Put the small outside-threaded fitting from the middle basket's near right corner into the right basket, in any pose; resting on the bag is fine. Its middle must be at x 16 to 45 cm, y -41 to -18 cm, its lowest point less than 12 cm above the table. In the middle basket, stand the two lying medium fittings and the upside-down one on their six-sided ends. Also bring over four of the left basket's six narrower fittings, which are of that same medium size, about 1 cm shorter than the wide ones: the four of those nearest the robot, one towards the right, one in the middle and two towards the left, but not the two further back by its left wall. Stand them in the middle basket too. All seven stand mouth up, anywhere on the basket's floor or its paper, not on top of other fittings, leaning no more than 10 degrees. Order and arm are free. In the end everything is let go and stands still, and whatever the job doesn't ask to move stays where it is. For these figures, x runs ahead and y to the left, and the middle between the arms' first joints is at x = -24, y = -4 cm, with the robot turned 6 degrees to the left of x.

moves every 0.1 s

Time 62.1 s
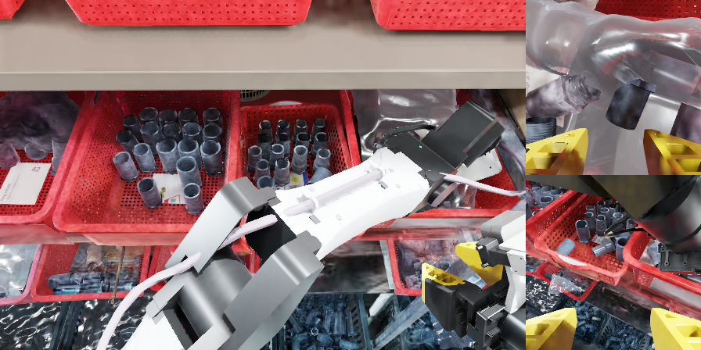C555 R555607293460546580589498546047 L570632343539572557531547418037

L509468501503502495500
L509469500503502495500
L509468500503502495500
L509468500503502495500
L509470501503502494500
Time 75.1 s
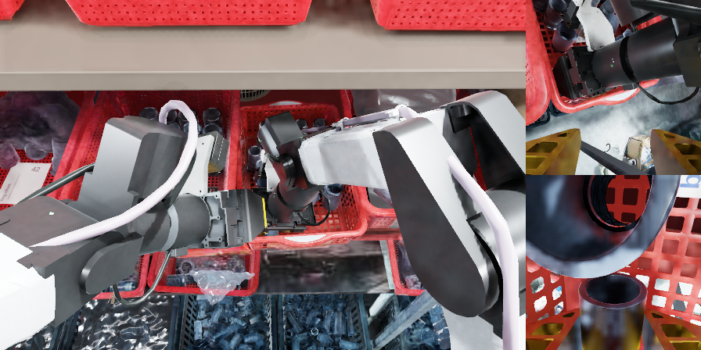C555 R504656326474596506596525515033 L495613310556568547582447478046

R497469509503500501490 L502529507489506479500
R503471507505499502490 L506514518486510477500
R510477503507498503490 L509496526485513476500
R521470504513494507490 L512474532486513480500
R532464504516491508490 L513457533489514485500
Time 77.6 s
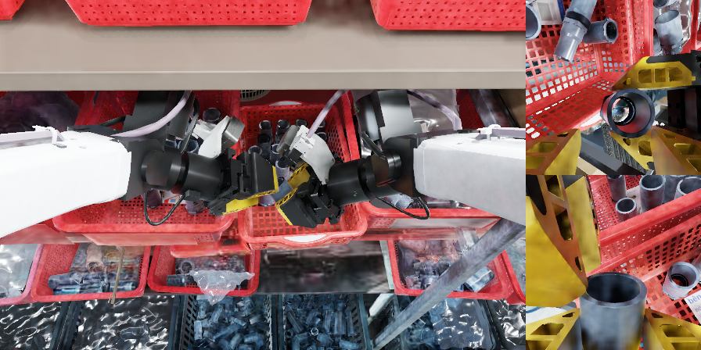C555 R509626324424563517534516592033 L502620323579560516562422490046

R513511495497502497490 L500498502
R513511495497502497490 L500498502
R510510495498502498490 L500498502
R507508495498501498490 L500498502
R504504497 L500499501
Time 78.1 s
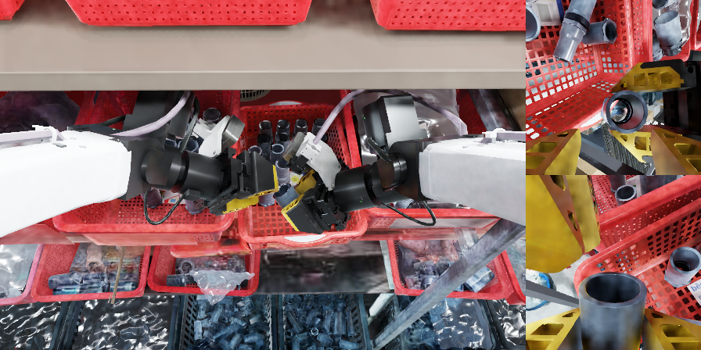C555 R512628322425564516536518592033 L502620323579560517561422490046

R502501500
hold
hold
L504499501
L508499501
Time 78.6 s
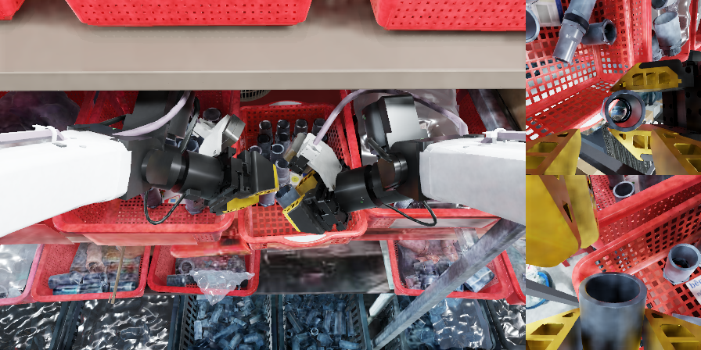C555 R513628322426565517536518592033 L503620323579559517561422489046

L513502502501499500500
L515506502
L514512502
L512516502497497501500
L510516502497497501500
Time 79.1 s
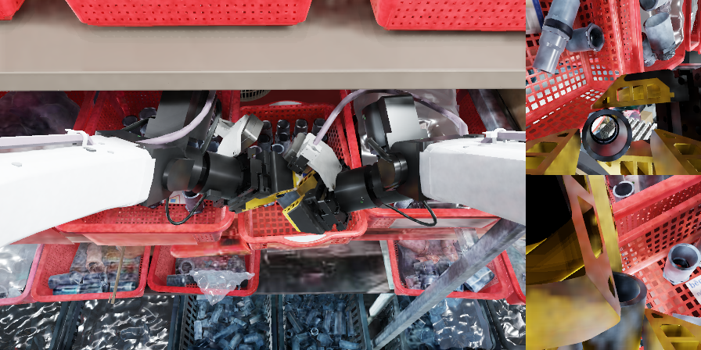C555 R513628322426565517536518592033 L510621325580557517559421486046

L508514501497497502500
L503511500498497502500
L500507500498497502500
L498505500499497502500
L498505499
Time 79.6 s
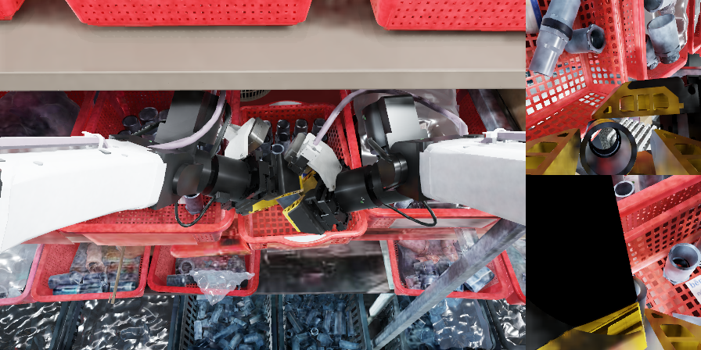C555 R513628322426565517536518591033 L512623325580557518560421488046

L498506499
L498506498
L498505498
L498505497
L498505497
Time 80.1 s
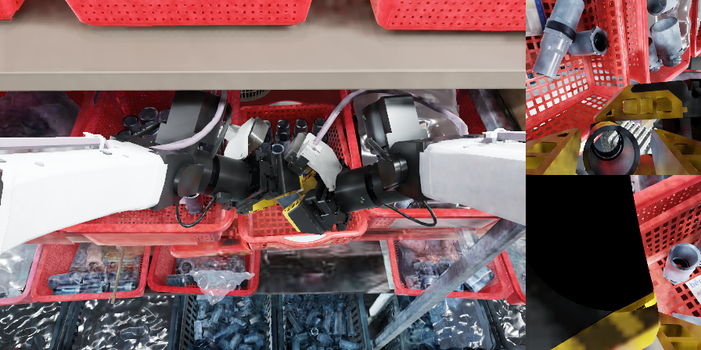C555 R513628322426565517536518591033 L511624325579558519561421489046

L499504497
L499501498
hold
L500500500500501500460
L500499500500501500460
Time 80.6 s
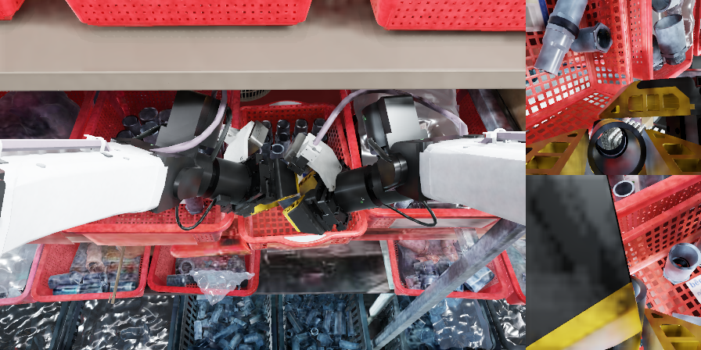C555 R513628322426565517536518591033 L511625325579559519561422489035

L500499500500500500466
L500499500500500500466
L500499500500501500466
hold
R500499501500500500514
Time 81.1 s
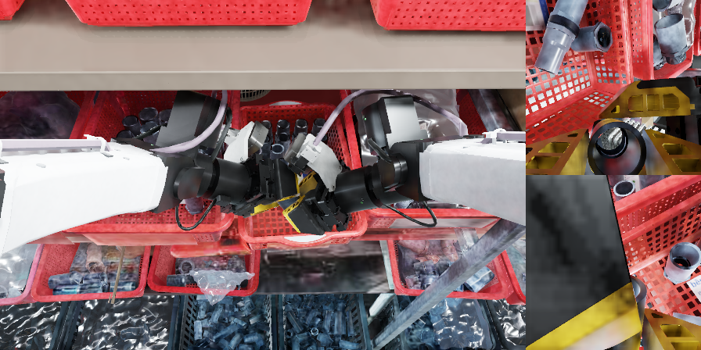C555 R513629322426565517536518591033 L511625324579559518561422490035

R500499501501500500514
R500499502501500500512
L501497503
R508482507504500500500 L501497503
R515465512508500501500 L501497503
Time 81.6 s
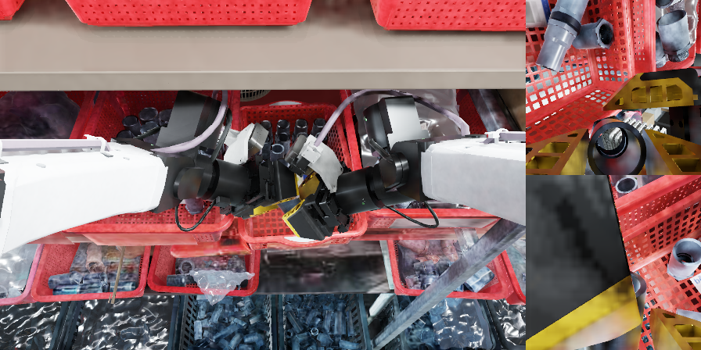C555 R514628321427566516537520591046 L511625324578560518562422490035

R522459513509500501500 L501497503
R523460511510499501500 L501497503
R522485492507500504500 L499497505502495503490
R522506478505502506500 L498497506504490506490
R525521463506505511500 L494501508505483511490
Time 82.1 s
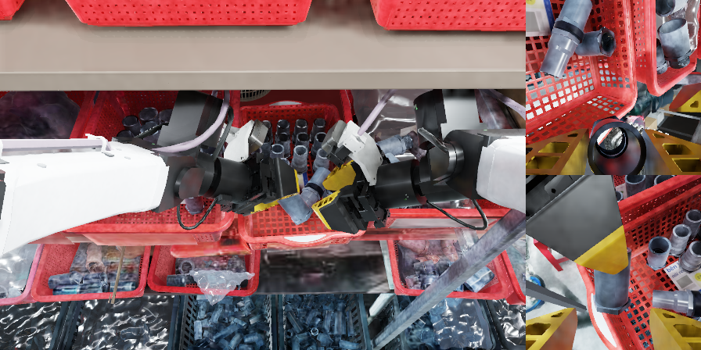C555 R524620319425561525541513590046 L511625326576561522564424490035

R527527457508507514500 L493503506505480514490
R523521461508506514500 L489507504504477517490
R516515467507504513500 L486509506504475517490
R506508481504501510500 L487505512505474517490
R500505489501499507500 L489499517507473516490
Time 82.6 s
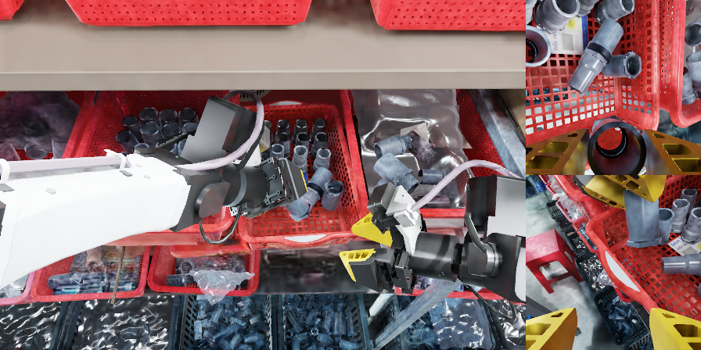C555 R533628307421548538548510587046 L511628328556572540579438501035

R498501496500498504500 L488499515507473516490
R499502497 L488499515507473516490
R500503498 L485504512506473517490
R500504498 L484508510505473517490
R500504498 L483512508504473518490
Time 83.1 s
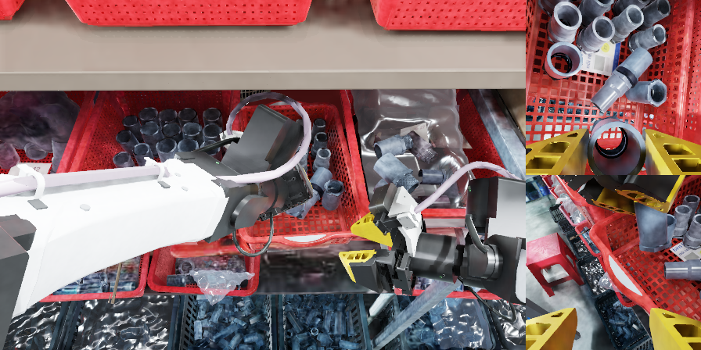C555 R533628307420546538547510588046 L510630330528579555587455520035

R500504498 L483512507504472518490
R500504498 L484509508504472518490
R500503498 L484506508505473517490
R499502499 L483502509504473516490
L483498509503473516490
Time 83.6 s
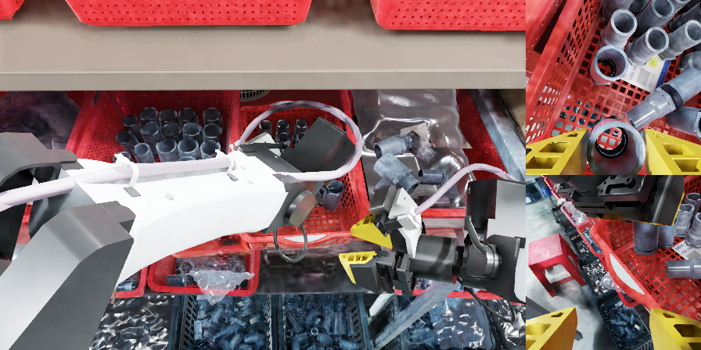C555 R533628306419546537546511588046 L507635330493584554587479544035

L485491511502474514490
L488486513501477512490
L490485514501480509490
L492487514500482507490
L492499512501486505490
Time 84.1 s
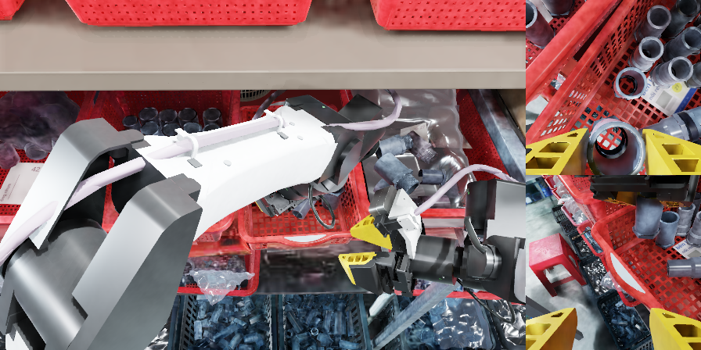C555 R533629306419546537546511588046 L506631333470585543577496563035

L493511509503490504490
L486517501501493506490
L479519494499494509490
L480512495500495508490
L481509496500496507490
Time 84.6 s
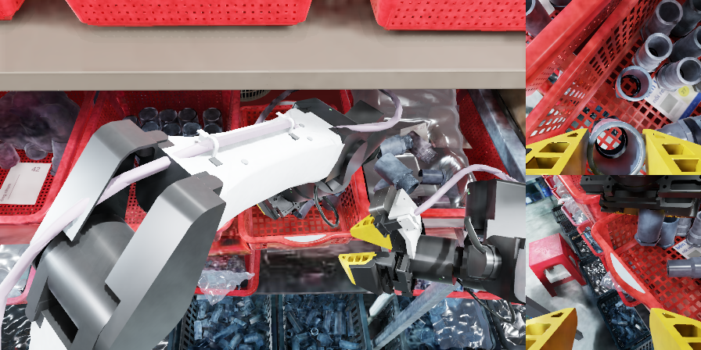C555 R533629306419546537546511588046 L506635333467586540575497567035

L483508497500496507490
L483507498500497507490
L484507498501497507490
L484507498501497506490
L486506499501497506490
L490503500500498504490
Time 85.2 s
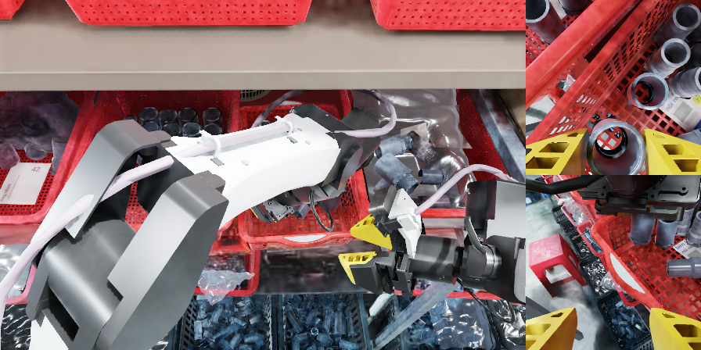C555 R533629306419546537547512588046 L503636332462584539573501568035

L495501500
hold
hold
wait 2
L504497505502500499490
L508493511504499499490
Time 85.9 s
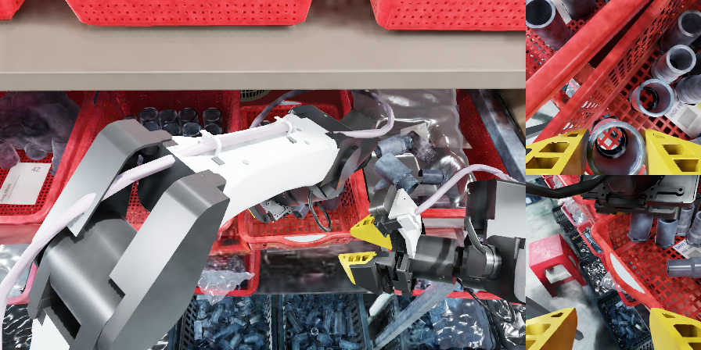C555 R533629306419546537547512588046 L502637332461583539572502569035

L503506506502499501490
L499517501500499502490
L498521499
L499523499
L501518500
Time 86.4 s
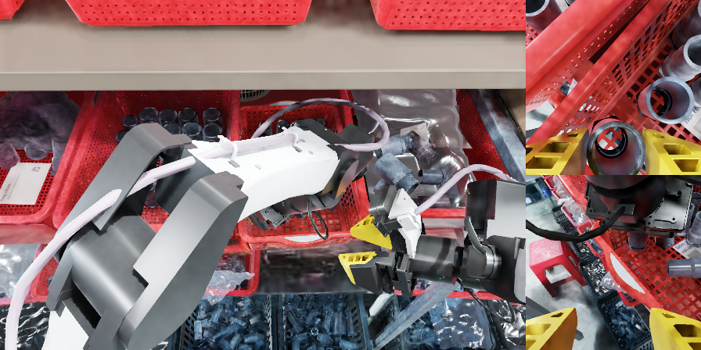C555 R533629306419546537547512588046 L501643332458582538572505570034

L501514501
L502507501
L501505500
L501505500
L501505500
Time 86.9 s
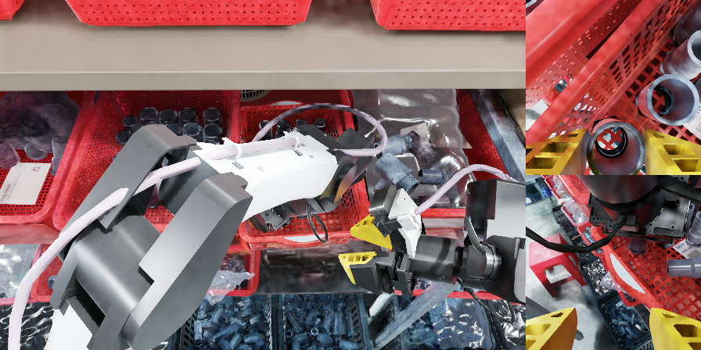C555 R533629306419546537547512588046 L501645333458582539572504570034

L501505500
L500504499
L500503499
L499503499
L499502499
L499502499
L499502499
L499502499
L499502499
L499502499
L499502499
L499502499
L499502499
hold
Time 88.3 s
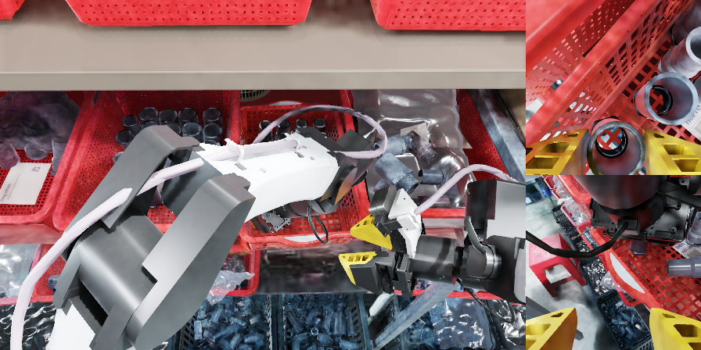C555 R533629306419546537547512588046 L501646333458582539572503570034

hold
L499501500500500500514
L499501500500500500508
L499500500500500500506
L496501497
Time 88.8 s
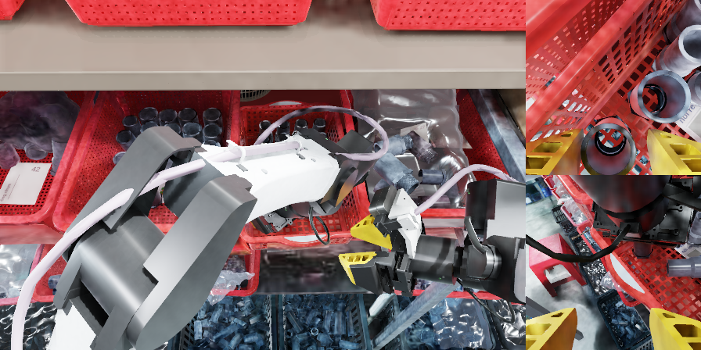C555 R533629306419546537547512588046 L502646333459582541572501569042

L496501498
L496501498
L496500498
L496500498
L497501498
L496501498
L496501498
L496501498
L496500498
L496501498
L497500498
L500503500
L503505502
L503492501
L502478501
L502475503
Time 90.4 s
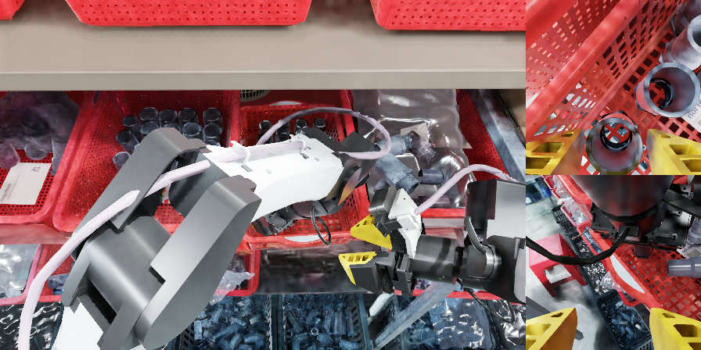C555 R533629306419546537547512588046 L502646332458583537572506569041

L502476506503499499500
L503478509505499498500
L504479509505499498500
L504479510505500497500
L504480510505500497500
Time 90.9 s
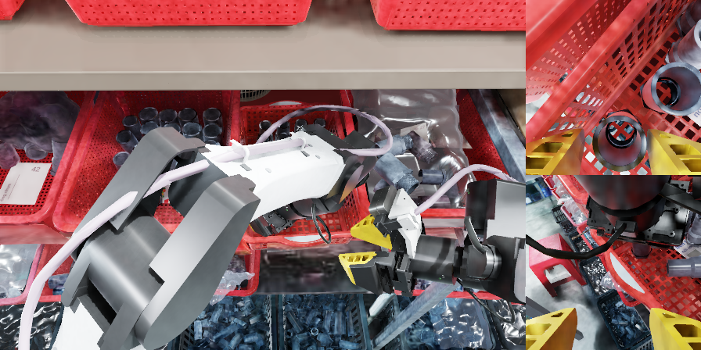C555 R533629306419546537547512588046 L502645331457583535572508569041

L504481510506500497500
L504481510506500497500
L505482508505500497500
L506485507504500497500
L507489503503501497500
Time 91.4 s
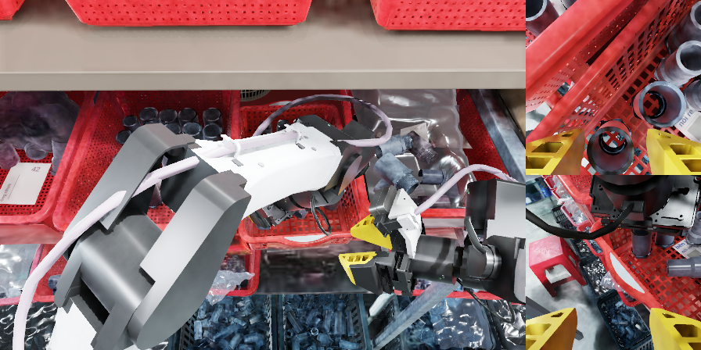C555 R533629306419546537547512588046 L501641334457582539571504570041

L506495499
L504500498
L503503496
L502504497
L501504497
L500504497
L500504498
L500504498
L500504497
L500504497
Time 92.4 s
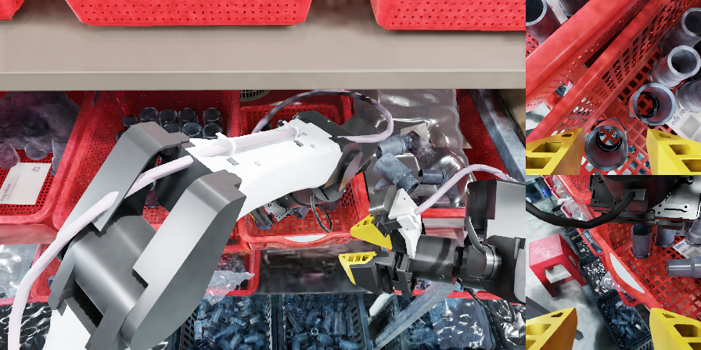C555 R533629306419546537547512588046 L502640334458582539571503570041

L500503498
L501502499
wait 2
L503497500500507500500
L506493501502513500500
L508488500502520501500
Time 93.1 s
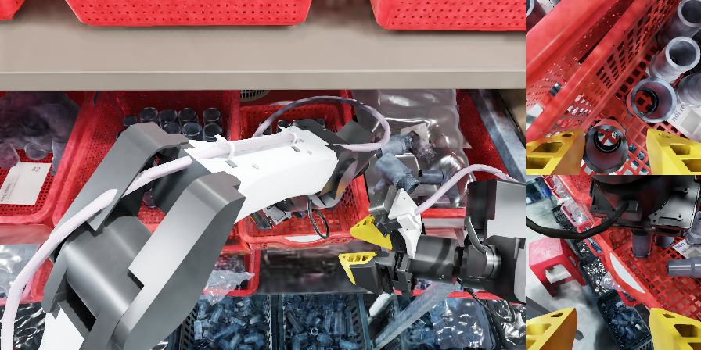C555 R533629306419546537547512588046 L503642334462582543576501565041

L510483501502525501500
L510483500502527502500
L509487499501528504500
L509491498500528505500
L509493498500529505500
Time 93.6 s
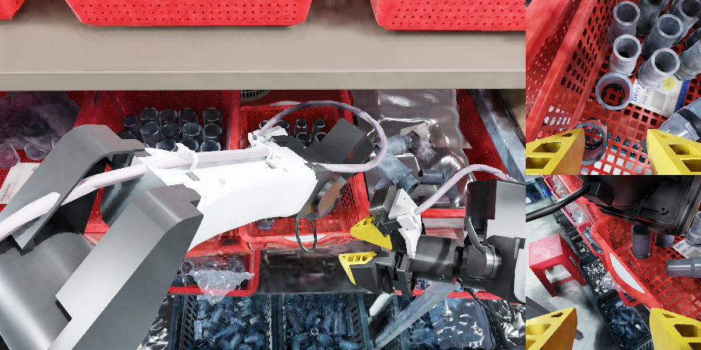C555 R533629306419546537547512588046 L507637335480579558593496537041

L509494498500529504500
L510494498500529504500
L509495499501529504516
L509496499501528504516
L509497499501528504508
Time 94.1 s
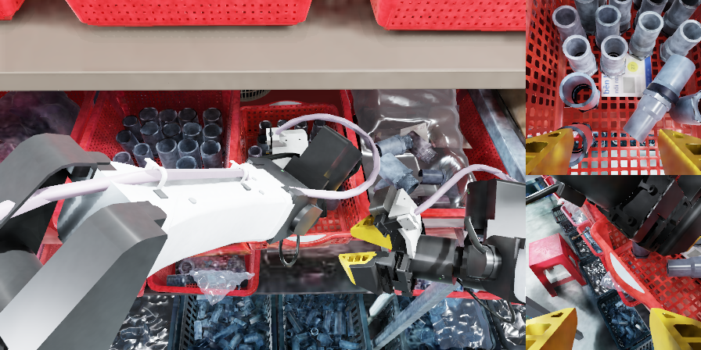C555 R533629306419546537547512588046 L512636335501577564600497502056

L508497501501528503500
L507498502502528502490
L508498501502528502490
L509499500502529502495
L510499500502529501500
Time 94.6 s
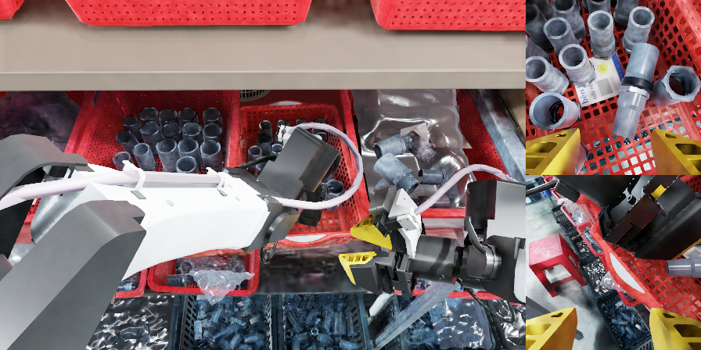C555 R533629306419546537547512588046 L515637335522575563595499468047

L510501501502529501500
L511503500501529501500
L515497504503529500500
L518494507504529498500
L518496507504530498500
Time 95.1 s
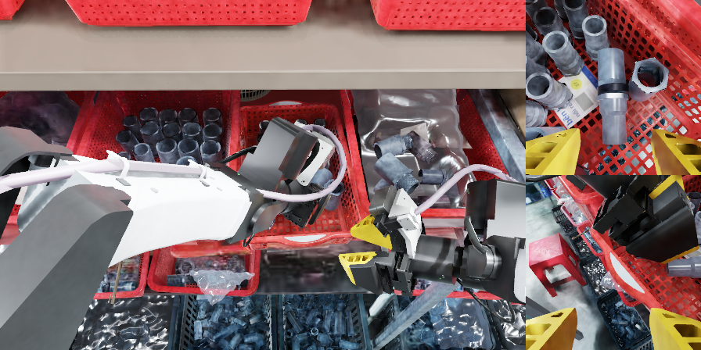C555 R533629306419546537547512588046 L518636336542573554579501438047

L518498508504530498500
L517502507503530499500
L516505506502530499500
L515505505501530499500
L515504506501530499500
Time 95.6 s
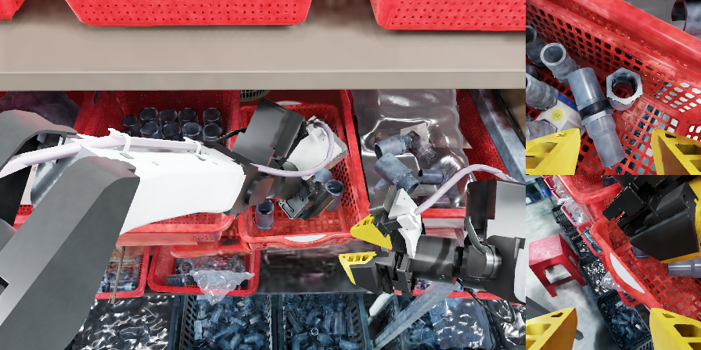C555 R533629306419546537547512588046 L523636338558573538553502415047

L516504507501531498500
L518504508502532498500
L520508509502527497500
L522512508502520496500
L514516502499512497500
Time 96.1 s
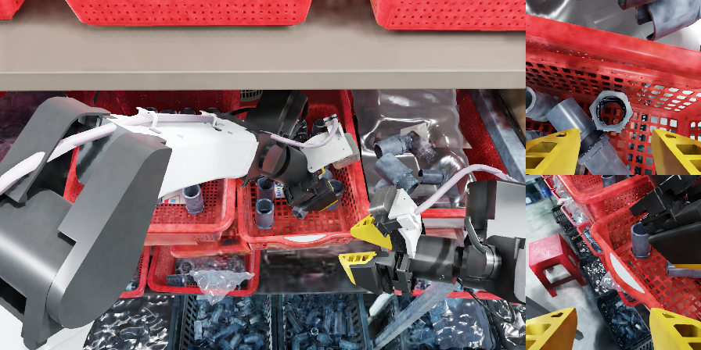C555 R533629306419546537547512588046 L529639341566573519525503403047

L505518496496507499500
L501513496496504499500
L502508499497503498500
L502507500497502498500
L502507500497502498500
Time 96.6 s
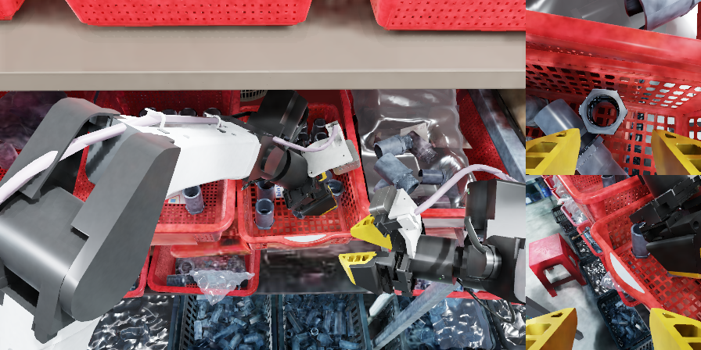C555 R533629306419546537547512588046 L529641340566573516521503402047

L502507500497501498500
L502507500497501498500
L502506501
L501502503
L501498504
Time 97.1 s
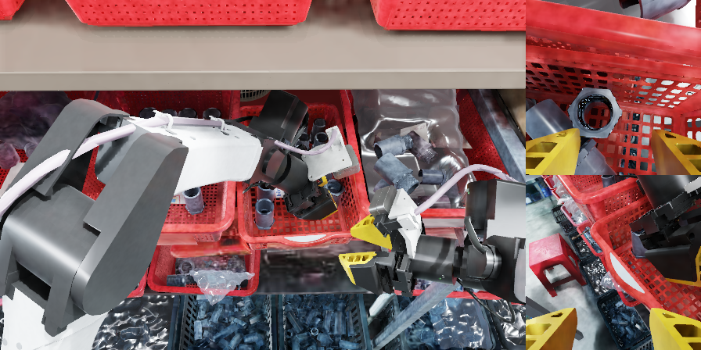C555 R533629306419546537547512588046 L530643339568573513519500402047

L500497504
L498499502
L498500501
hold
hold
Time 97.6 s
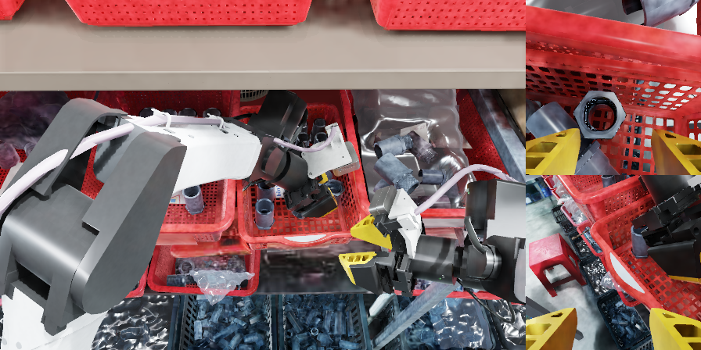C555 R533629306419546537547512588046 L530643340568572513520500402047

hold
L500501501500499501500
L500501502500497501500
L501502505500495502500
L502503507500493502500
L505505508500492502500
L507506509500491502500
L508510508500493501500
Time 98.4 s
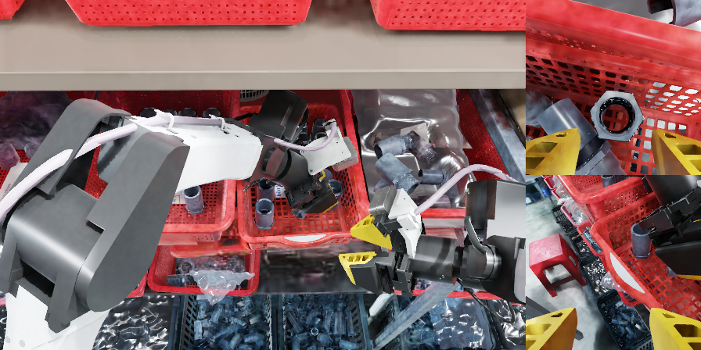C555 R533629306419546537547512588046 L530644343566573519528499404047

L511511505500496500500
L514512502
L515512500501500500500
L514510500
L512507500501500500500
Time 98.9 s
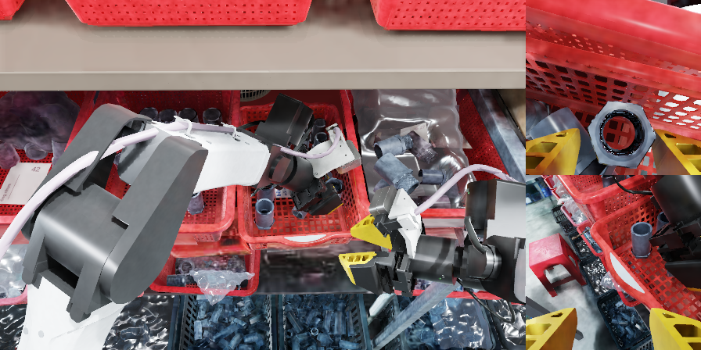C555 R533629306419546537547512588046 L532648345567572520530499405047

L510504500
L507503499
L506502498
L506502498
L506502498
L506502498
L505502498
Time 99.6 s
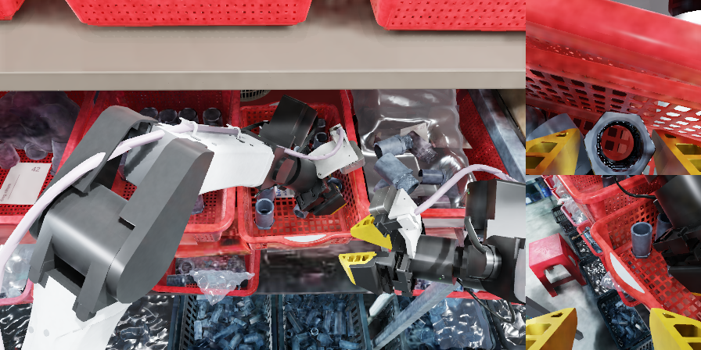C555 R533629306419546537547512588046 L534649345567572520530499405047

L503502499
hold
hold
hold
hold
R500494501497504503500 L500500500500500500460
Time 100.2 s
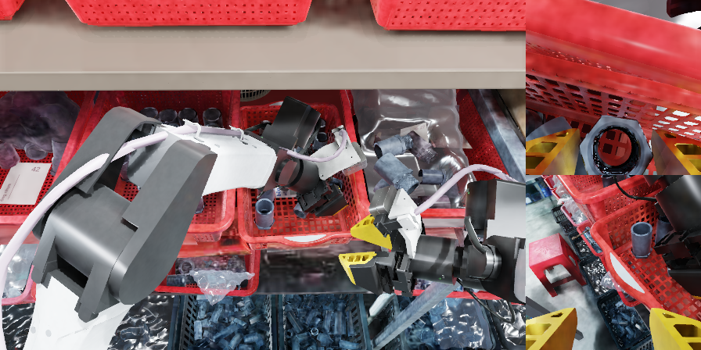C555 R533629307419546537547512588046 L535649345566572521530500405043

R500488502494508506500 L500500500500500500460
R500482502488512510500 L500500499500500500462
R500479501484515512500 L500500500500500500462
R500479501482516514500 L500500499500500500462
R499480501481517515500
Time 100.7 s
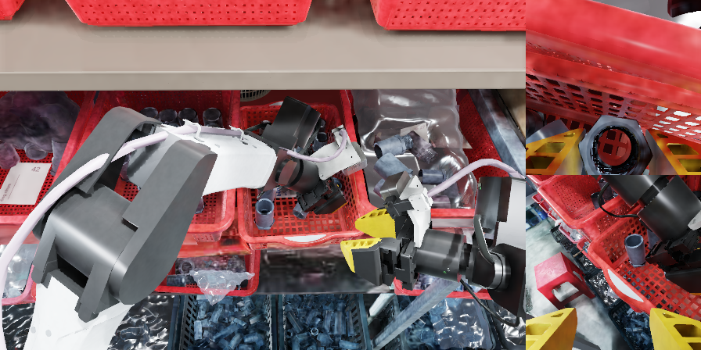C555 R533622308421542544557527578046 L535649345566572521530500405039

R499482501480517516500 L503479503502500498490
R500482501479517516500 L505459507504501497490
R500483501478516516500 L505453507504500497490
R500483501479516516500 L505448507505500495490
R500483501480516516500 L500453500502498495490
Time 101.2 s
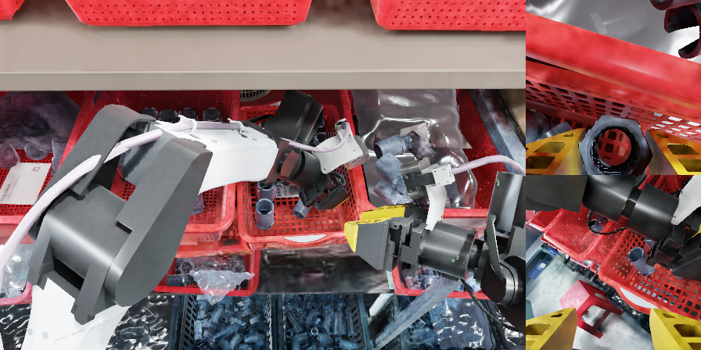C555 R533615309422538551563553557046 L535645345566572520531499405039

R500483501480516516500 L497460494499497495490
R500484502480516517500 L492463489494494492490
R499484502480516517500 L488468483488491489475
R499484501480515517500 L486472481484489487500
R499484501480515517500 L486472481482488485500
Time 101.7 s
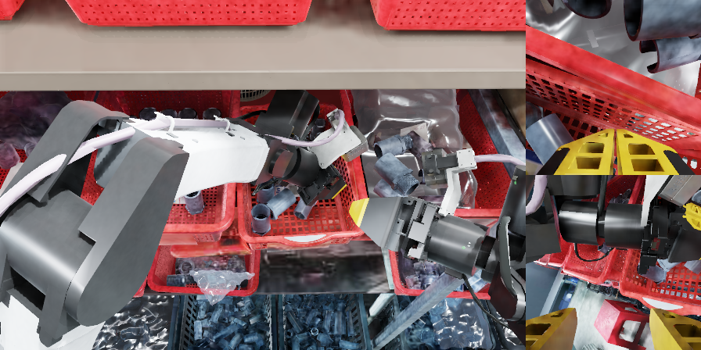C555 R533608310425534557558575531046 L534638340570568519539486409000

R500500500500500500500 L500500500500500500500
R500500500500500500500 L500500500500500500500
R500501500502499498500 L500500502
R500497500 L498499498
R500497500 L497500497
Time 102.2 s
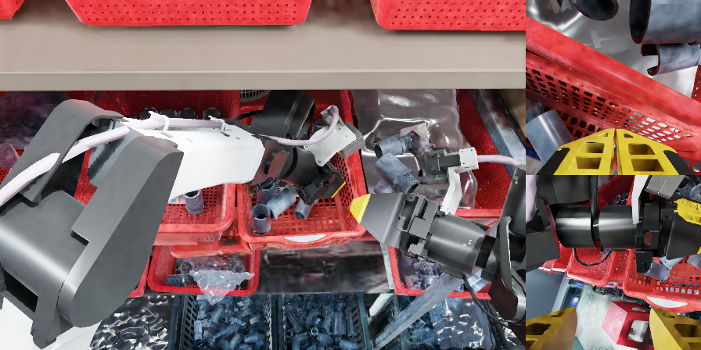C555 R533608310426535557557577527046 L533638341571568520541484410000

R500497500 L497500497
R500497500 L491494493501496500500
R500497500 L485487488502492500500
R500497500 L473477478502485502500
R500497500 L467460474505479501500
L464452474507475501500
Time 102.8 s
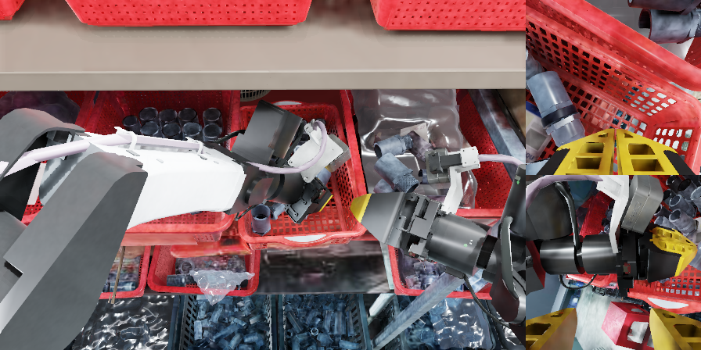C555 R533607310426534557557577528046 L525634333566569531553487416000

L461457474506473502500
L458465475505471503540
L456468475504470503540
L455466476504470503530
L453464476504470504508
